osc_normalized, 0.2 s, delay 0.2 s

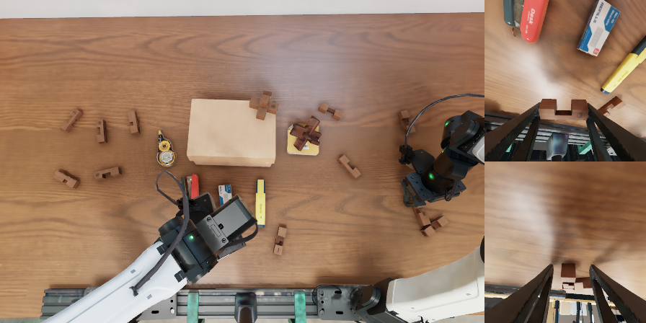R 222 -415 15, -34 -7 -94, 24 -97 -1, 52. L 130 55 57, 2 -14 -99, 43 -89 13, 61. Camera 145 4 705, 25 1 -97, 0 -100 -1

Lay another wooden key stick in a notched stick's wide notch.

[-0.002, -0.002, -0.005, 0.001, -0.006, -0.010, -0.05, 0.000, 0.000, 0.000, 0.000, 0.000, 0.000, 0.55]
